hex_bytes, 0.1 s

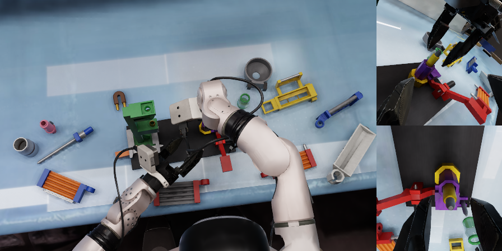R 49 866 264, 0 100 0, -18 0 98, 38. L 2 855 194, 70 8 71, 57 -65 -50, 79. Camera 952, 0 96 28, 100 0 0

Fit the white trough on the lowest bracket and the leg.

7FE80C7FE7FF80080A8948008008008008008000B7
